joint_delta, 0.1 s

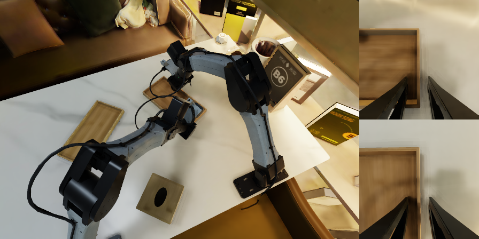R joints 13 131 102 -40 -4 -9, 509 -184 21, 33 14 -93, 38 -92 0, 37. L joints -55 128 88 -12 8 9, 301 -160 21, 24 -58 -78, -92 -39 0, 37. Camera -10 19 710, 44 -19 -88, -39 -92 0

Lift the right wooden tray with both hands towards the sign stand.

R500500500500500501463 L500500500500500500463
